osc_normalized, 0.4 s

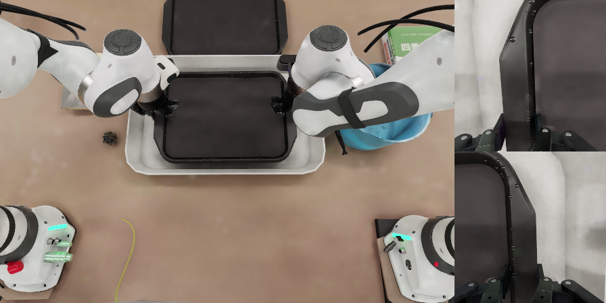R 366 -179 47, 0 0 -100, 2 -100 0, 36. L 351 217 42, -1 1 -100, 2 -100 -1, 37. Camera 1 3 860, 28 1 -96, 2 -100 0

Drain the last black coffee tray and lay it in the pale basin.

[0.000, 0.003, -0.068, 0.000, 0.000, 0.000, 1.00, -0.002, 0.001, -0.047, 0.000, 0.000, 0.000, 0.84]
